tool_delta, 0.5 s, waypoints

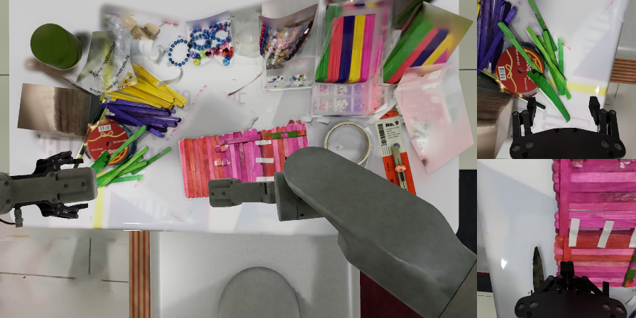R 69 691 -42, 0 100 0, -10 0 100, 0. L -300 611 -45, 26 96 2, 11 -1 -99, 68. Camera 706, -4 100 0, 100 4 0

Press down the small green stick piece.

R496503459500500499540 L500500500500500500501
